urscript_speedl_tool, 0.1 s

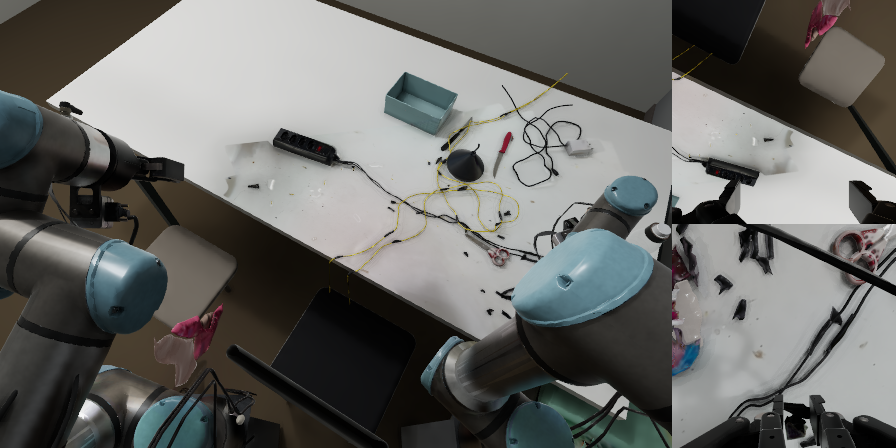R 601 859 395, 22 97 7, -25 -1 97, 25. L -300 526 383, 2 88 48, -100 1 3, 88. Camera 952, 1 87 49, 100 -2 0

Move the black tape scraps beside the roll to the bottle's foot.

speedl(in_tool([-0.073, -0.008, 0.150, 0.00, 0.01, -0.03]), a=5) # right
rq_move(255) # right
speedl(in_tool([0.000, 0.000, 0.000, 0.00, 0.00, 0.00]), a=5) # left
rq_move(0) # left
